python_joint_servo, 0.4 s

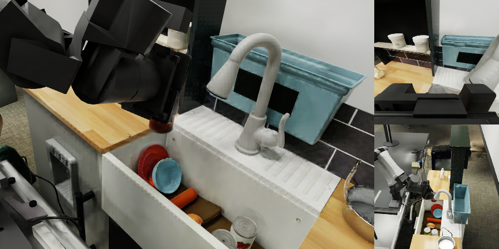R joints -27 56 14 17 -40 -16, 283 -33 217, 91 26 -33, 26 -96 -2, 38. Camera -26 -315 442, 69 50 -52, 65 -74 15
arm.servo_j([-0.478, 0.980, 0.237, 0.297, -0.703, -0.276])
arm.gripper.move(0.038)

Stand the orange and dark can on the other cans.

arm.servo_j([-0.760, 1.104, 0.178, 0.411, -0.854, -0.390])
arm.gripper.move(0.000)
